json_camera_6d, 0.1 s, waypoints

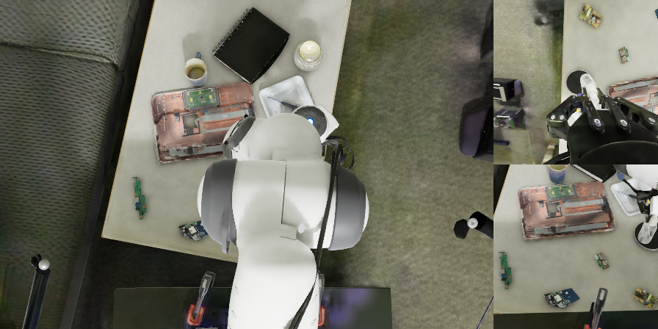R 119 -26 1373, 0 16 99, -99 -10 2, 28. Camera 1470, 0 -15 -99
{"arm": {"position": [0.119, -0.026, 1.373], "rotation": [-0.106, 0.981, -0.163, -0.994, -0.104, 0.020], "gripper": 0.028}}

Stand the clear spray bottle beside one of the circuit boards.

{"arm": {"position": [0.093, -0.013, 1.356], "rotation": [0.067, 0.986, -0.152, -0.998, 0.066, -0.010], "gripper": 0.000}}
